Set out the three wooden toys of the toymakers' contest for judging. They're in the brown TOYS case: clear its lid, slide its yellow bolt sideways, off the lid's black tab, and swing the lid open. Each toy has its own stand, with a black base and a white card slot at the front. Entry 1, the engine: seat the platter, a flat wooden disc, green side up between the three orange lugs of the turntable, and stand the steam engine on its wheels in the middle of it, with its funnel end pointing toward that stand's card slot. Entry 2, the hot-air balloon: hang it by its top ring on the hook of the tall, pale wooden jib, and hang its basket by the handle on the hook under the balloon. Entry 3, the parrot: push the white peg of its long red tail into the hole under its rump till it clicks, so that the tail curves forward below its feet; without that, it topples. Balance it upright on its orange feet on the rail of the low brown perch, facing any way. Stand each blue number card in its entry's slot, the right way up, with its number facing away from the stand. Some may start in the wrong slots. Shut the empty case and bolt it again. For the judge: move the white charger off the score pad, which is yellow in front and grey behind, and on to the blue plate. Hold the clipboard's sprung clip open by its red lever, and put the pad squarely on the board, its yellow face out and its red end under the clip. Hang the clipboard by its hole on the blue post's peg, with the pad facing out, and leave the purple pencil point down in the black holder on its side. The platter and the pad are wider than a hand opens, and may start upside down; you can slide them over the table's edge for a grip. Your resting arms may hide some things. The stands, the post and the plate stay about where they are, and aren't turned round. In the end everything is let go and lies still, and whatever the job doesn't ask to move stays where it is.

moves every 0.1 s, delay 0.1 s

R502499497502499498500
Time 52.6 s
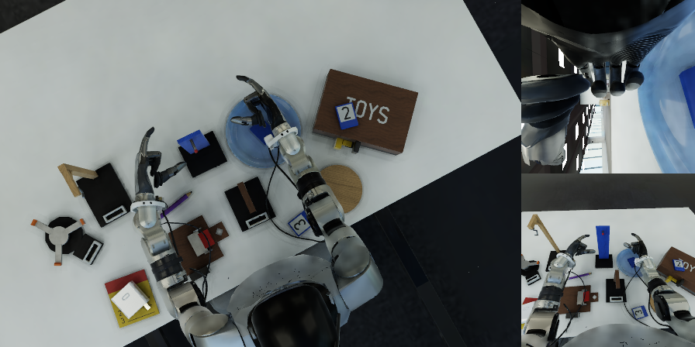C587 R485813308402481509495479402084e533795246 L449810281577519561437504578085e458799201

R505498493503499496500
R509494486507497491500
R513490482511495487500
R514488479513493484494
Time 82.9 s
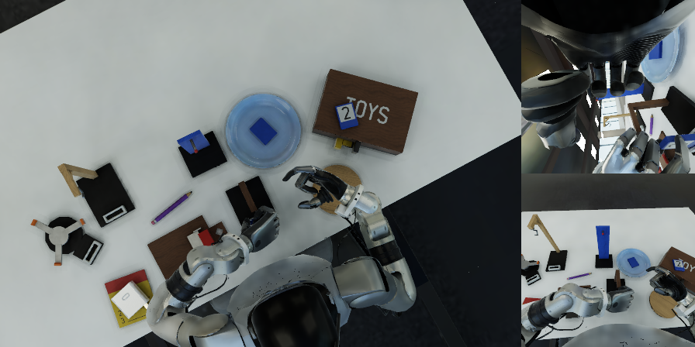C587 R516791258417461460549484414052e569796208 L497819244479586546597514519040e450794197

hold
hold
R502502500500500497507 L501500499500500500514
R504504501500499494507 L501500500500500500510
R507507502500499488509 L501499500500500500517
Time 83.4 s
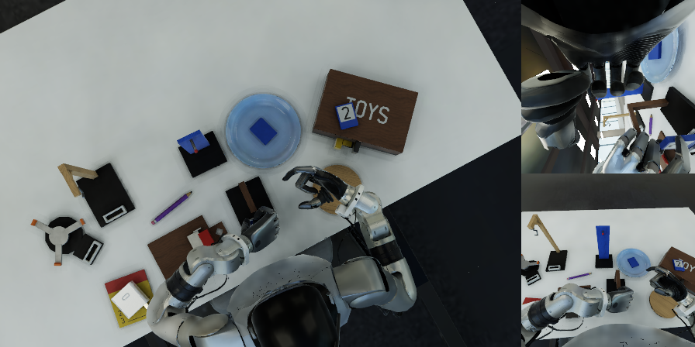C587 R517792258416464459549483414056e571795209 L497819243479586546597514518041e450794197

R510510503500498483507 L501498501501500499511
R512512503500498479508 L500498501501500499508
R513513504500498477506 L501498502
R514513505500499477508 L500494502
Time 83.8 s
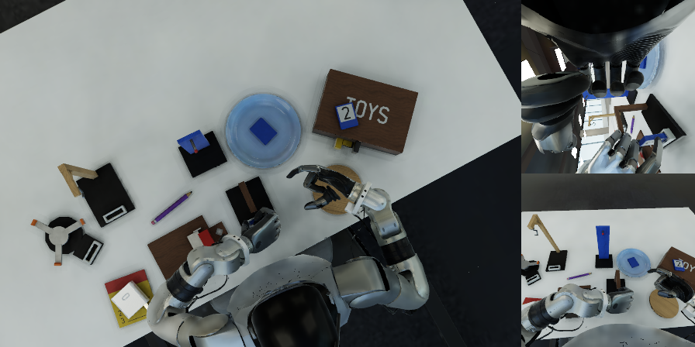C587 R520795258412480456548473416064e575792211 L497819243480587545597514518051e450794197

R514513506501499477506 L499491502
R514513506501499477507 L500481501
R515513506501498476506 L500474500
R515513506500499476508 L500474499
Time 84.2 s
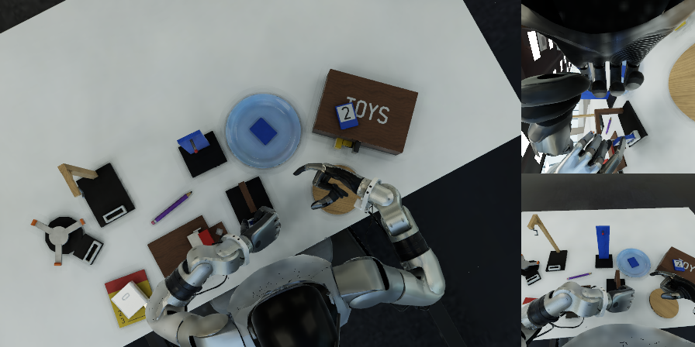C587 R524799259412504453542461418071e581785214 L497815244479586546597514518051e449793198

R515514506500499476506 L501479498
R515514507501499477507 L499489499
R516514507501499476505 L499495500
R516513508501499476500 L498499501
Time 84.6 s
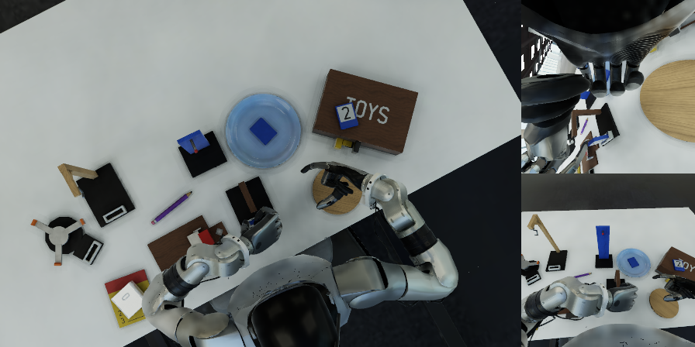C587 R528804259418528450532450420078e585779218 L498809243480586546598513518051e448791202

R516513508501499476500 L498499501
R516514508501499476500
R516514507502499476500
R517515509502500478500
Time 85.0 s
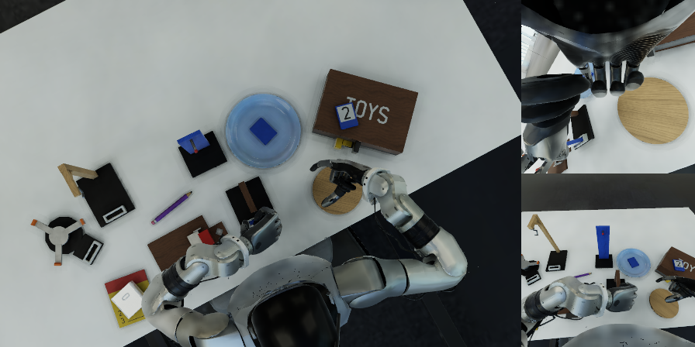C587 R533809261431549447520442421079e587773224 L497809243480586546598513518051e448791202

R517516510502500481500
R513512509501501487500
R512512510501502492500 Le504504500
R511511510501502495500 Le505504500
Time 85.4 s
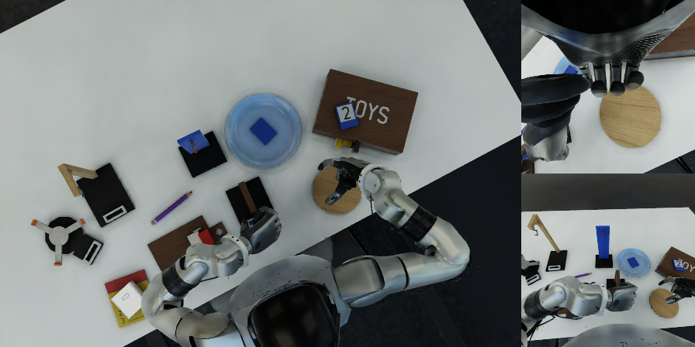C587 R537813262443561445511439421079e587770229 L497808244480586546597513518051e448791202

R511510512502501496500
R510508511503501497500
R509507510503501498500
R507504509503501498500
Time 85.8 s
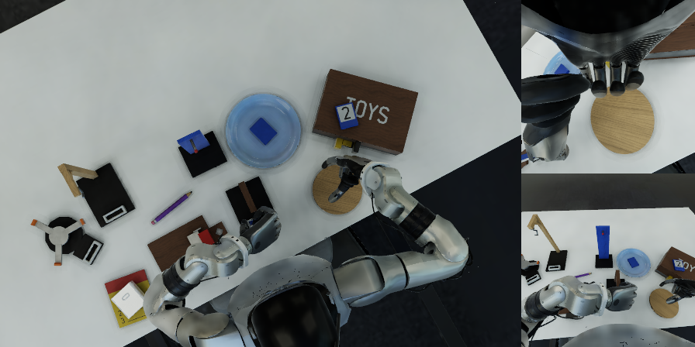C587 R539817263444562445509439421079e586770230 L497808244479586547597513518051e448792202

R506504509
R507505510
R507506510
R506504509
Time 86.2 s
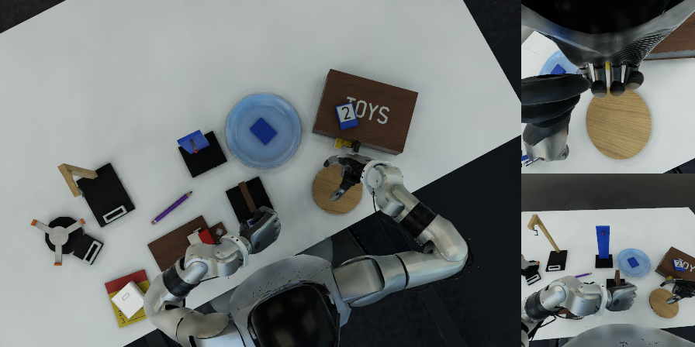C587 R540819264445563445509439421079e586771230 L497809244479586546597514518052e448792202

R505501508
R504500507
R503499507
R503499506
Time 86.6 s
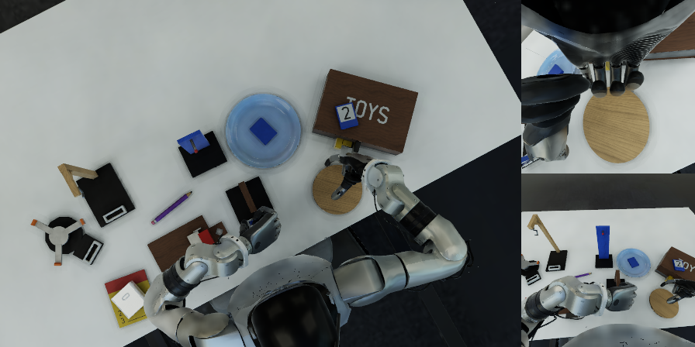C587 R541820265445563445509439421079e586771230 L497808244479586546597513518052e448792202

R503499506
R503499505
R502499504
R501499503
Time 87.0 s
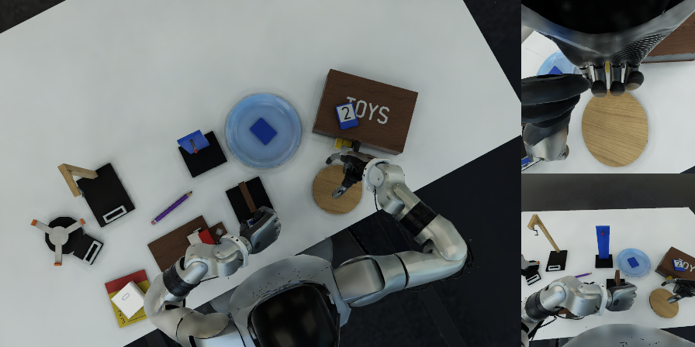C587 R541819266445564447507440420079e586771230 L497809244479586546597513518052e448792202

hold
hold
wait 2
R500503500
R499506500
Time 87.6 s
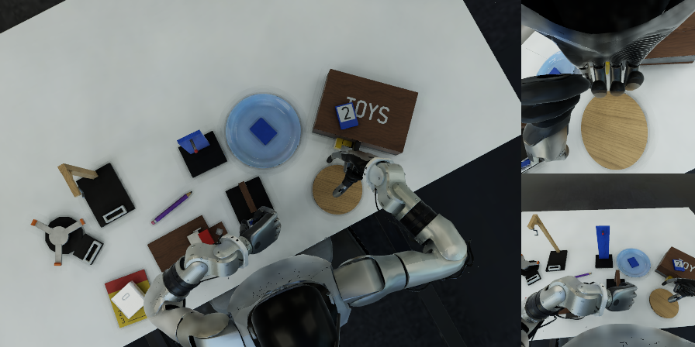C587 R541819266445564447507441420079e586772230 L497809244479586546597513518052e448792202

R500512499
R500516498
R502515495
R501514493
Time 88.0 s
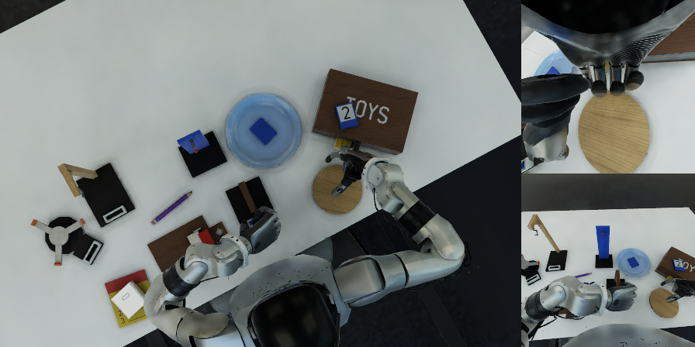C587 R541822267445565448507441419079e585773230 L497809244479586546597513518052e448792202

R500500500500500500500
R500500500500500500500
R499495502
R498495503
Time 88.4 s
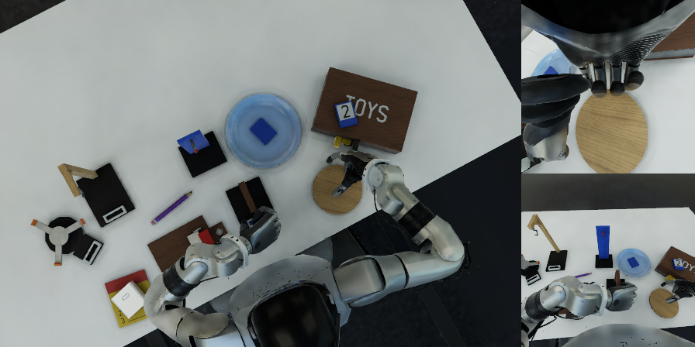C587 R542822267445565448507442419079e585774230 L497809244479586546597513518052e448792202

R500498501
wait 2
R498500497500497499500
R496500495501495499500
R490501490503489498500
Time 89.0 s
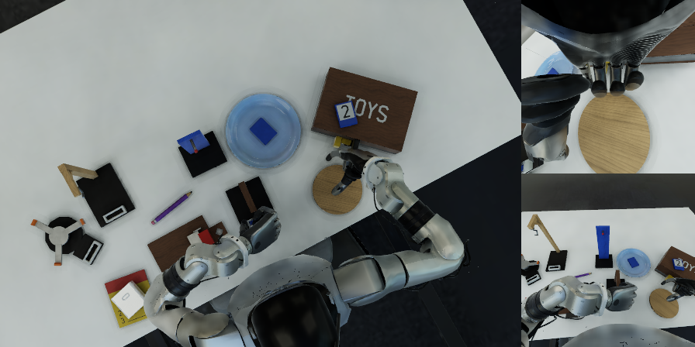C587 R541821267445565448508442419079e585773230 L497809244479586546597513518052e448792202

R487502487505484497500
R486504485505482496500
R487505485505482496500
R491508488503487497500
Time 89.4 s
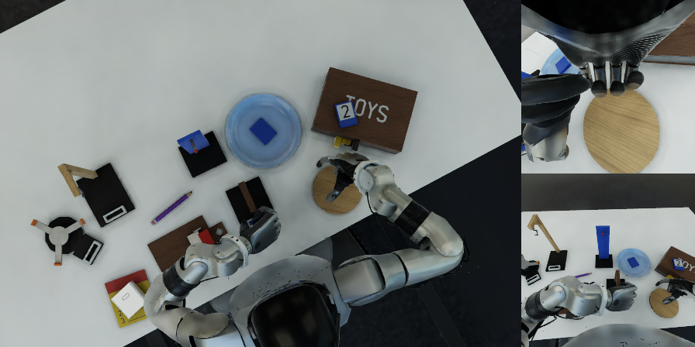C587 R536822263458570442521446419079e585773232 L497809244479586546597513518052e448792202

R494510491502491498500
R500511493501495499500
R503510493
R509507491
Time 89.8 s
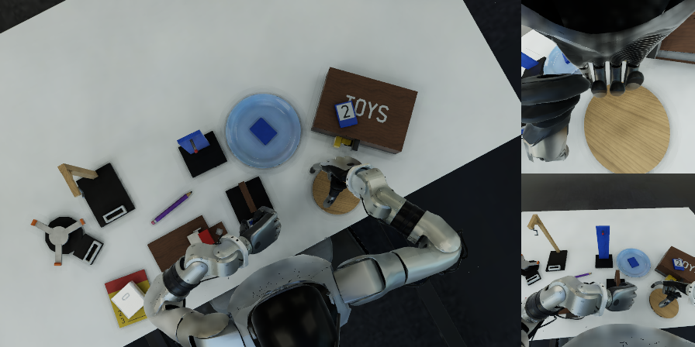C587 R535824261463572441527447419079e584774232 L497809244479586546597513518052e448792202

R512504489
R516500488
R516498487
R517498486
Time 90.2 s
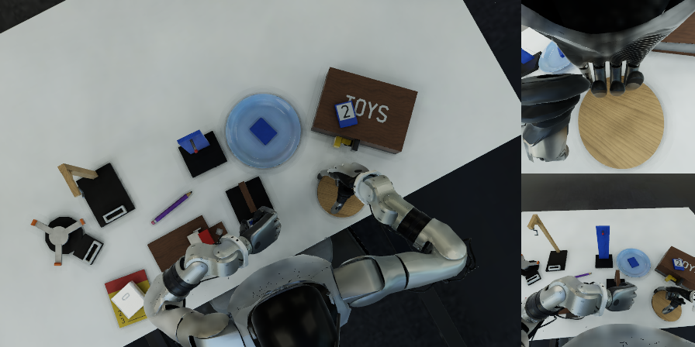C587 R540826257464572441526447419079e586771228 L497809244479586546597513518052e448792202

R516498486
R517498486
R517498487499500501500
R515498489
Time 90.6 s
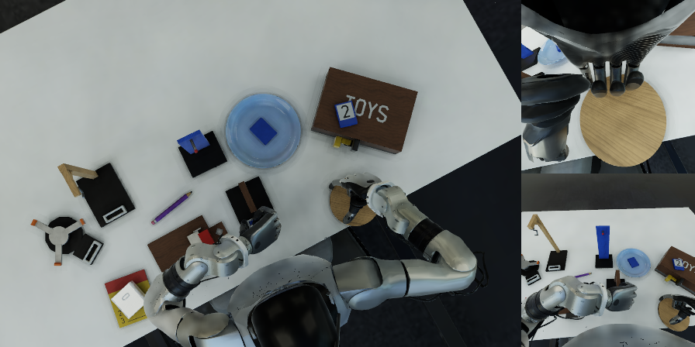C587 R547826251464572441526447420079e589765223 L497809244479586546597513518052e448792202

R513498490
R508496494
R504493497
R499486501
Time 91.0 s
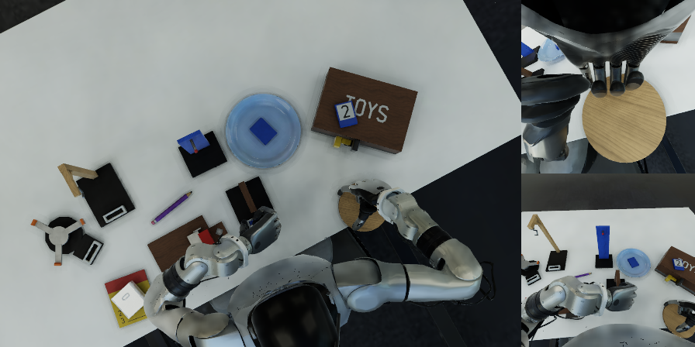C587 R552825249464572441526447419079e590761219 L497809244479586546597513518052e448792202

R495479501
R495479501
R496482501
R497489500
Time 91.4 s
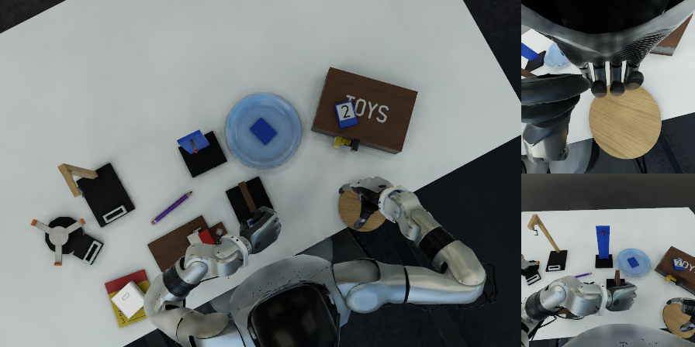C587 R551819249465572441527447419079e590759219 L497809244479586546597513518052e448792202

R498495499
R499499498
R500501497
R500501496
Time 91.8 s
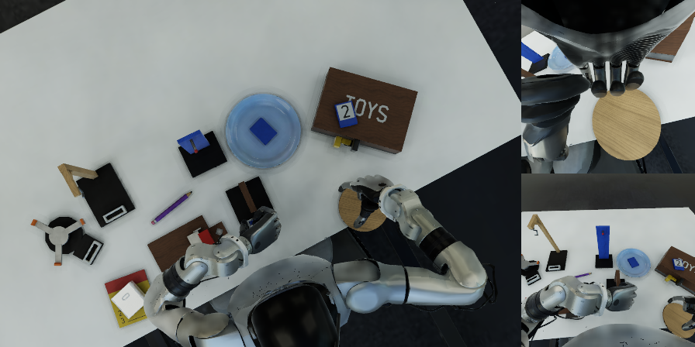C587 R551817250465573441527448419080e590758218 L497809244479586546597513518052e448792202

R500501496
R499501497
hold
hold
hold
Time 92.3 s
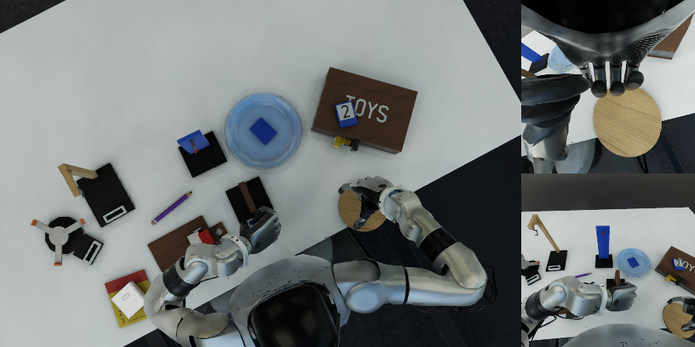C587 R550817249464572441527447420080e590758218 L497809244479586546597513518052e448792202

hold
R506496501499502501500
R512492502497504501500
R524485505493509503492
R531481508491513504492
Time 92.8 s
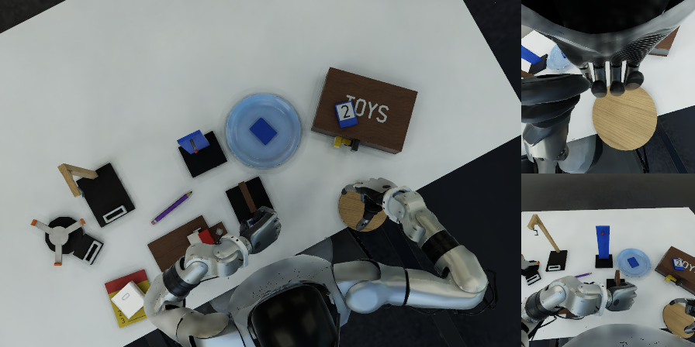C587 R554815249460568439524443421079e590757215 L497809244479586546597513518052e448792202

R535480508489516505491
R535481508489517505494
R533484505488518506492
R531487504488519506495
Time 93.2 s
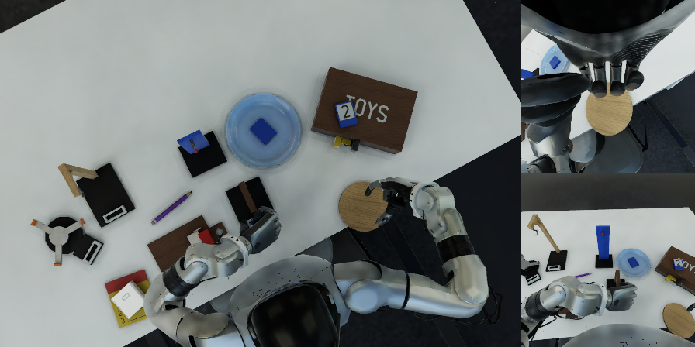C587 R564810250446557438515434426068e590757213 L497809244479586546597513518052e448792202

R529490501487519506492
R527493501487519505494
R524495500487519505492
R523498498486519505495
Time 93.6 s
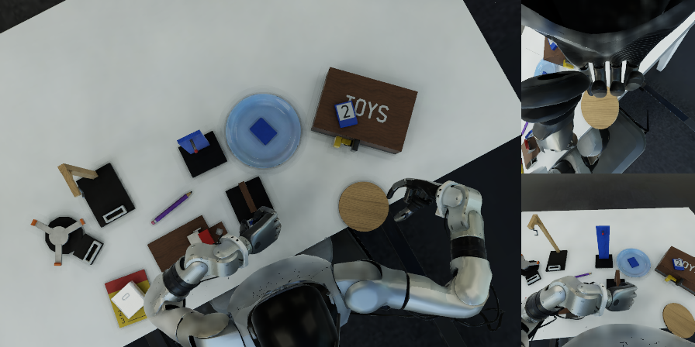C587 R573807250430544444504424435058e590757213 L497809244479586546597513518052e448792202

R520501496486519505492
R519504495486519505494
R516507493486519505492
R514509492486519505495
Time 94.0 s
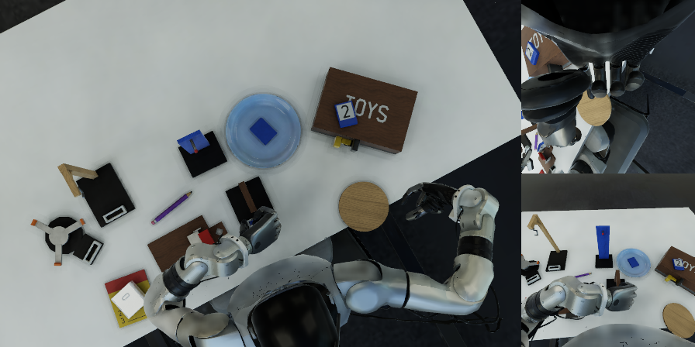C587 R579808249416530454498415448047e590759214 L497809244479586546597513518052e448792202

R511512490485519505493
R510515489485519505495
R508518487484519505495
R506520486484519505500
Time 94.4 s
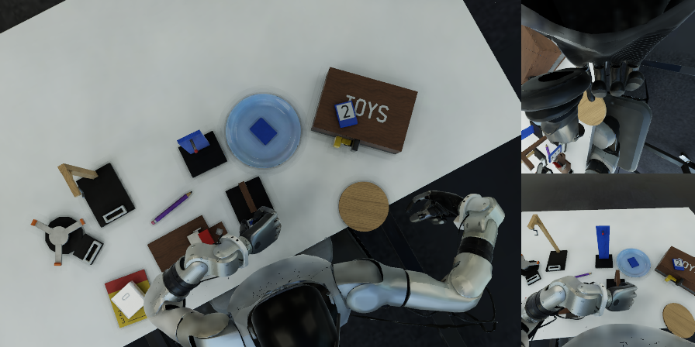C587 R582813246407518469495407463038e590763214 L497809244479586546597513518052e448792202

R503522484484519505500
R501524483484519504500
R498528482484519504500
R496531481484519504500
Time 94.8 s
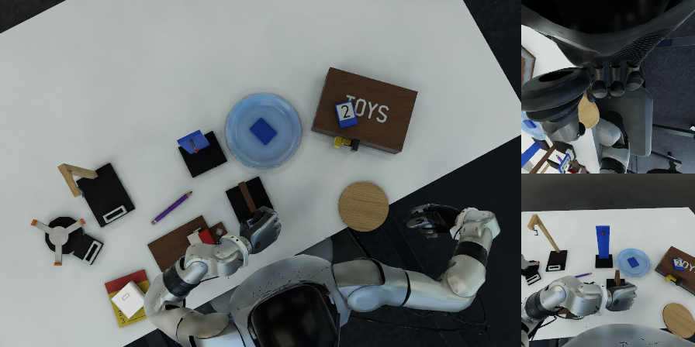C587 R581820242401507488496402481036e589768213 L497809244479586546597513518052e448792202

R498522486489513502500
R496519489490510501500
R494518492491508501500
R493519493492508501500
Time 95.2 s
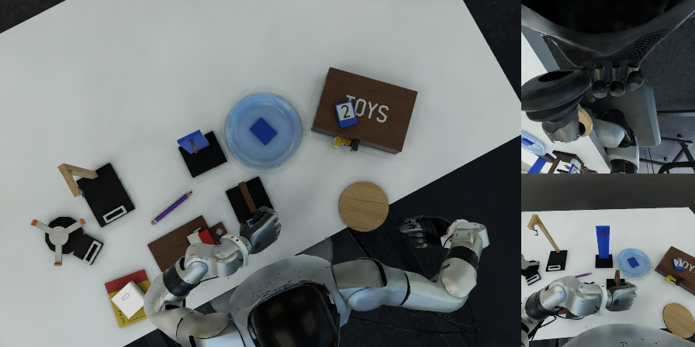C587 R578828238400501503499400493036e587774212 L497809244479586546597513518052e448792202

R495512498494506500500
R496507502495503499500
R496504505496502499500
R495503505497501500500
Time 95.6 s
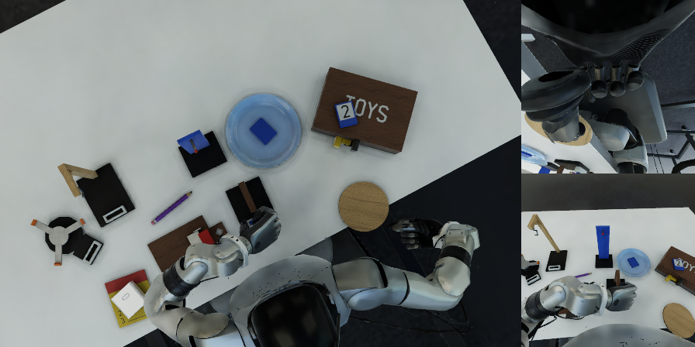C587 R576832239400500509499400499036e586777212 L497809244479586546597513518052e448792202

R497502503
R498501504
R498500505
R498499506
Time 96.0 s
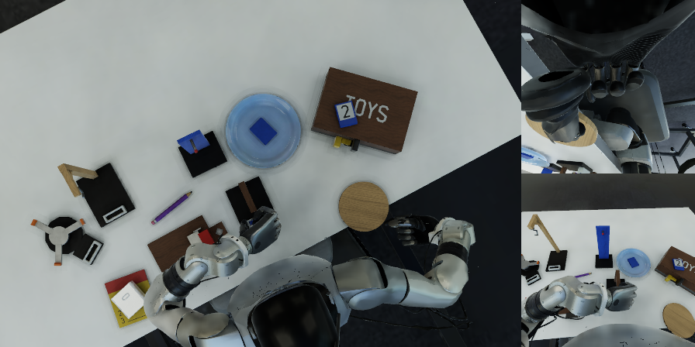C587 R574833241401500510500400500036e586778214 L497809244479586546597513518052e448792202

R500499503
hold
R502499500
R502499500
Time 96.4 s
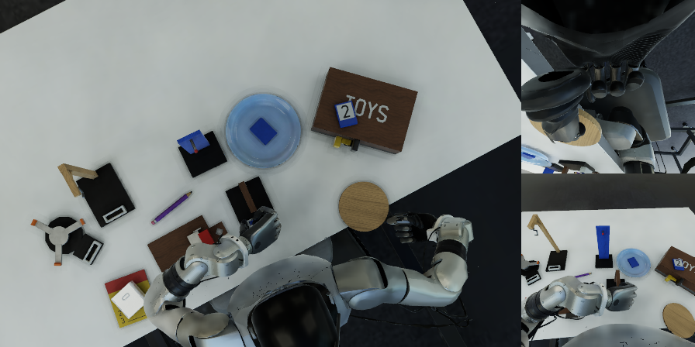C587 R573833242401500510500400500036e586778214 L497809244479586546597513518052e448792202

R502499500
R502500499
R502500499
R501500499
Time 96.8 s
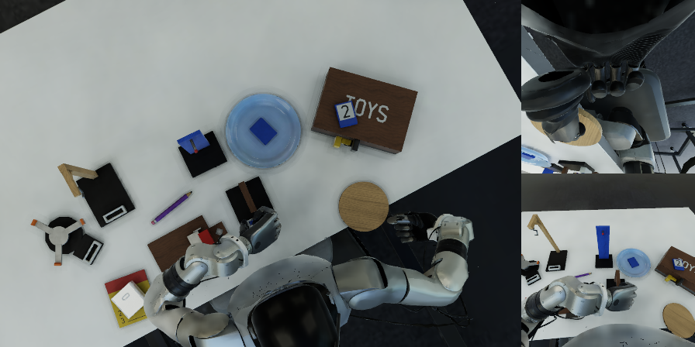C587 R573833242400500510500400501036e586777214 L497809244479586546597513518052e448792202

R497501499
R494501500
R487501501500501500500
R482501501
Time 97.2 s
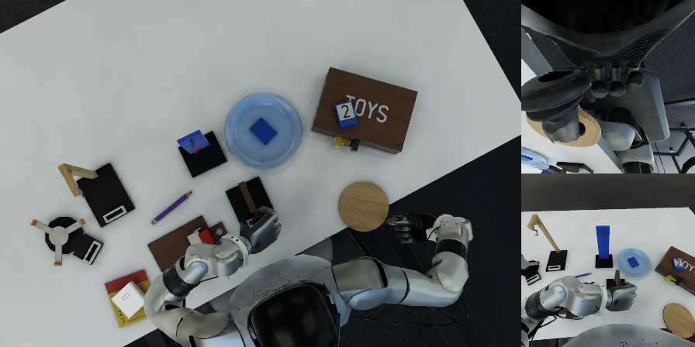C587 R573833242400501510499400501036e586777214 L497809244479586546597513518052e448792202

R480501502
R482500503
R487500503501501501490
R491500502501501501490
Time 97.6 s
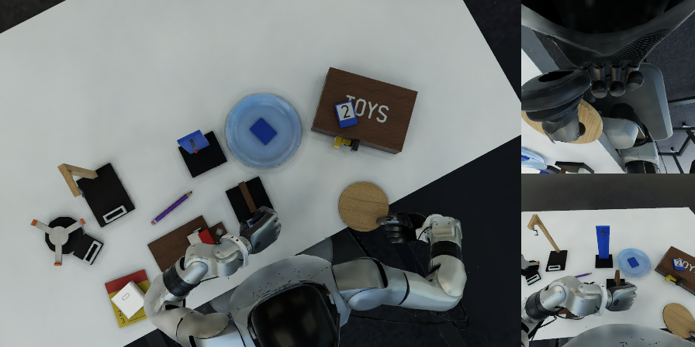C587 R567833242401502510498400502033e586777212 L497809244479586546597513518052e448792202

R495500501501501501493
R497499501
R498499501
R498500501
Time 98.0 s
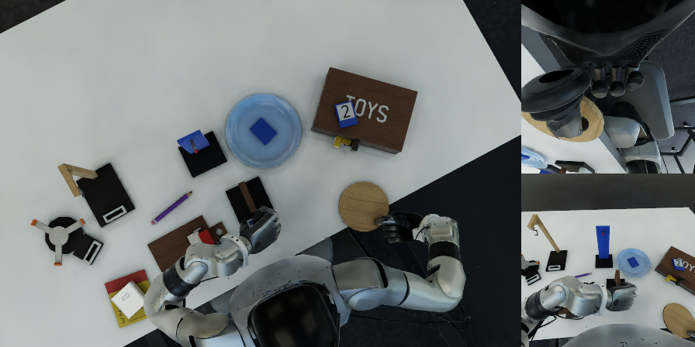C587 R566833242401501511499400501024e586777211 L497809244479586546597513518052e448792202

hold
hold
hold
hold
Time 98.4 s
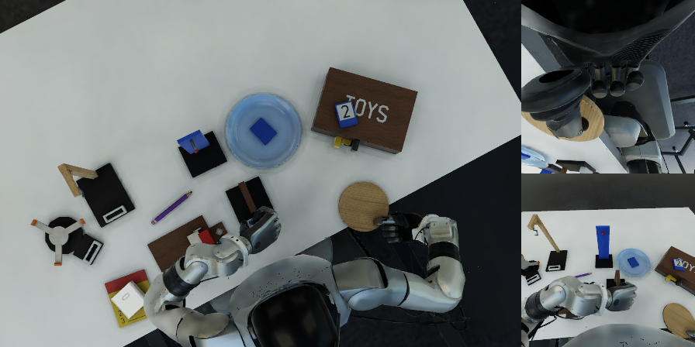C587 R565833242401501511499400501024e586777211 L497809244479586546597513518052e448792202

R500500500500500500478
R500500500500500500478
hold
hold
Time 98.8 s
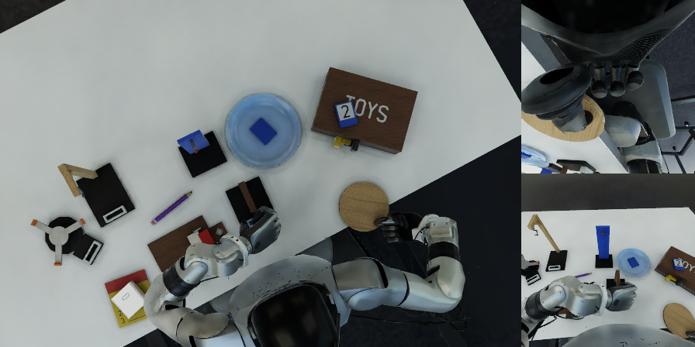C587 R565833243401501511499400501007e586777211 L497809244479586546597513518052e448792202

hold
R500498500
R500496500
R500489500
R499482501
R499476502
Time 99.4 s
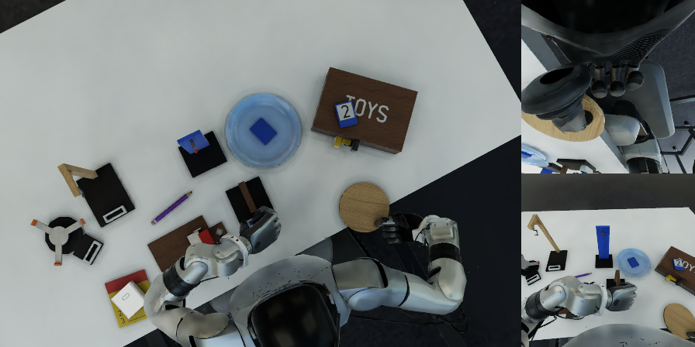C587 R565832242401501511499400501007e586776210 L497809244479586546597513518052e448792202

R498473503
R498477504
R498482504
R499489504
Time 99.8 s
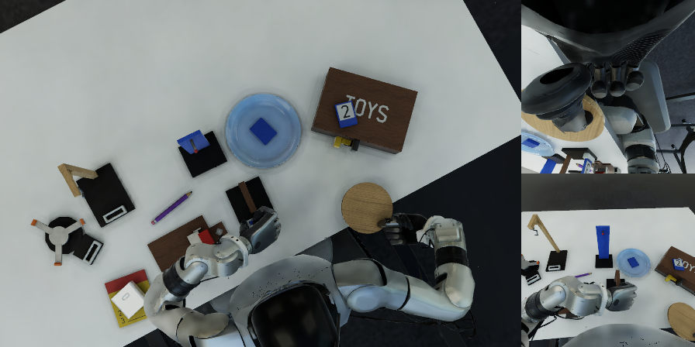C587 R565823242401501511499400501007e588770208 L497809244479586546597513518052e448792202

R500494502
R500497502
hold
hold
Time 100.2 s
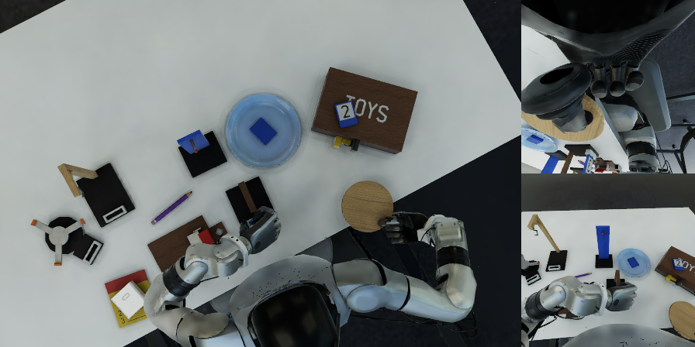C587 R565822243401501511499400501007e588769208 L497809244479586546597513518052e448792202

hold
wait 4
R500499500502498499496 L501499498498499498500
R501499501504497497496 L501497497497498496500
R502498504509493494496 L501494494494496490500
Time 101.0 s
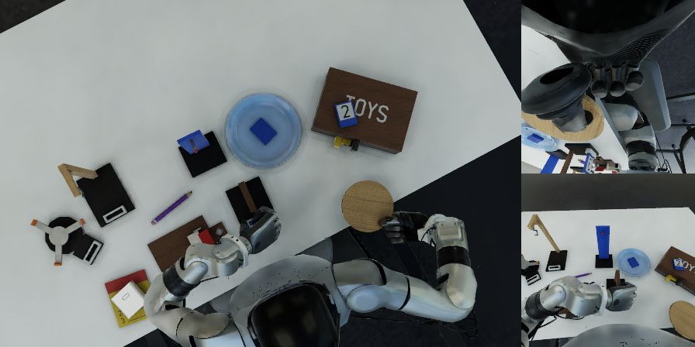C587 R565822243401501511499400500007e588769208 L497808243480587545597513519052e448792201

R504497507513491491496 L501492493492495485500
R503496509516488490496 L500490492491494482500
R502496512518488489496 L500489492490493481500
R500496515519488489496 L499489493490492480500
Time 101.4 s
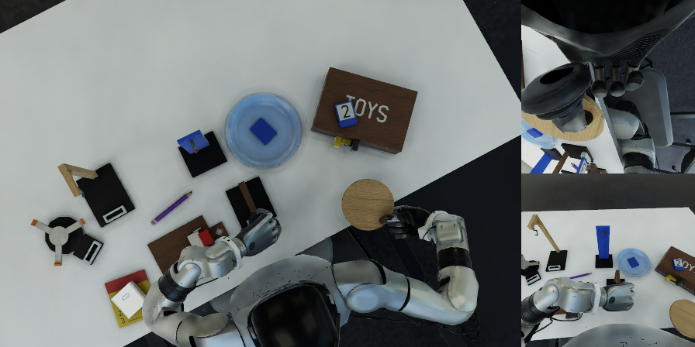C587 R566820245400509502491401486007e588767207 L497806241492593536597499524052e447792198

R499495517520488490496 L499489494489492480500
R497495519520488491496 L498490495489491480496
R497494520520489491496 L498490496489491481500
R495493521521489492496 L498490496489491481500
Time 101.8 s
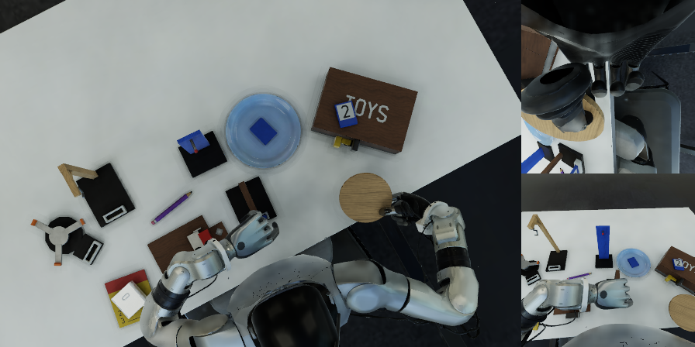C587 R565819250403521491484408463007e588767207 L497803238512597523592481535052e447792192

R494491522521490492496 L497490497489491481500
R492490523522490492496 L497491497488491481500
R492488524522490492496 L497491498488491481500e505503486
R490486525522490493496 L497491498488491481500e505503487
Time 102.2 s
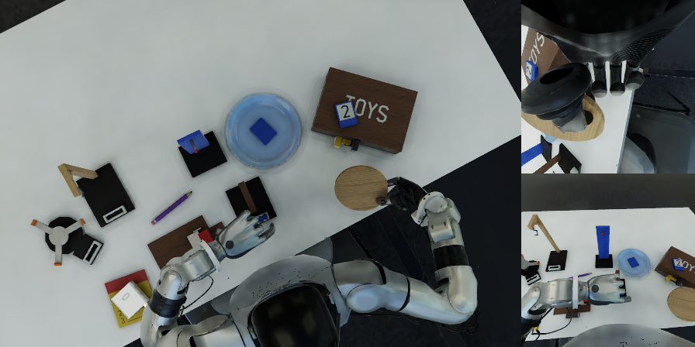C587 R562815258407533485482423439007e588767208 L496800237533594511580466550052e447792186

R490485525522490493496 L496492498488491482500
R488483525523490493496 L495492498488491483500
R488482525523490494496 L496492498488491482500
R486480525523490494496 L496492498487491481495
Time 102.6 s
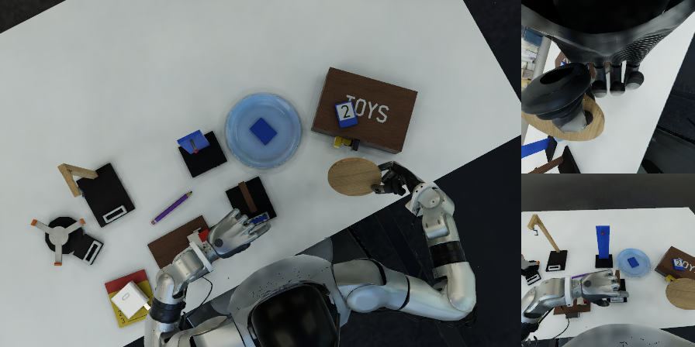C587 R559811264411542484485438423007e588769209 L495798236549587504567459562052e449793182

R485479524523491494496 L496492499487491482495
R484478524524491494496 L495492500487492482500
R483476523524490495496 L495492500487492482500
R482475522524490495496 L495493500486492482500
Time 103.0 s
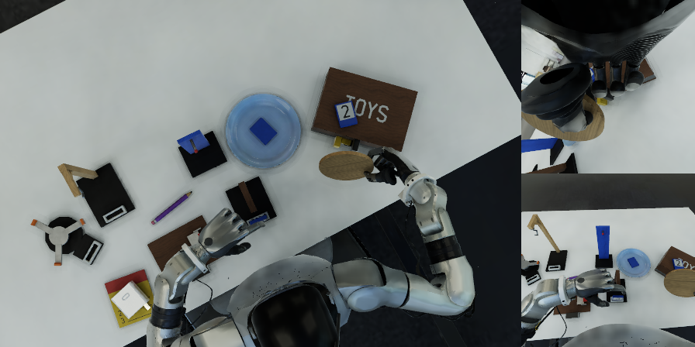C587 R554805272415551486491460409007e588770212 L494796236567574497551457575047e450793178

R481474521524490496496 L495493500486492482500
R480473520524491496496 L495494500486492482500
R479473519524491496496 L495494500486492482500
R478472516523491497496 L495494501485493482495
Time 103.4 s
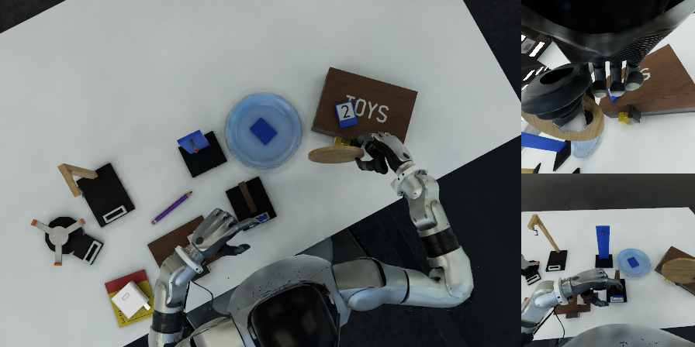C587 R547796279419558491501485401007e588771216 L493794236581558494534462586047e451793175

R478472516524491497496 L495493502485493482495
R477471514524490497496 L495493502485493482500
R476471512524490497496 L495494502485494482500
R475470510523490498496 L495493502486495482500
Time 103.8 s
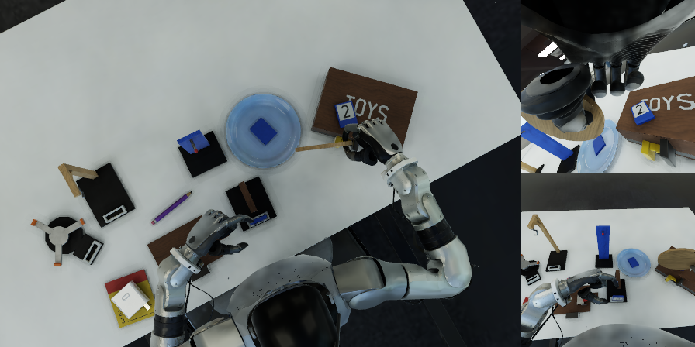C587 R540788284421562497512510401007e588772221 L491792237592539493519472594043e452793172

R475470509523490499496 L495493502485495482500
R475470507524490499496 L494495502484495482500
R475471506524490499496 L495494503484496482500
R475471503524490498496 L495494503485497482495
